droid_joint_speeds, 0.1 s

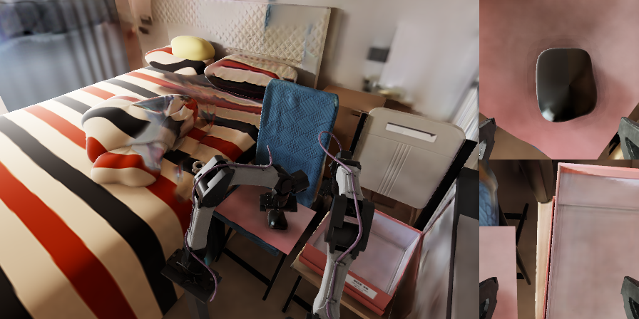R joints 13 119 110 -61 8 16, 472 -142 172, 36 -5 -93, -8 -100 3, 89. L joints -34 105 81 -56 -18 -62, 343 60 129, 31 16 -94, 48 -88 2, 90. Camera -329 -175 911, 68 42 -60, 52 -85 0

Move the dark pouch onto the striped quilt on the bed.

[-0.01, 0.01, 0.04, -0.05, -0.01, 0.02, 0.00, -0.03, 0.07, -0.03, 0.08, -0.01, -0.05, 0.00]
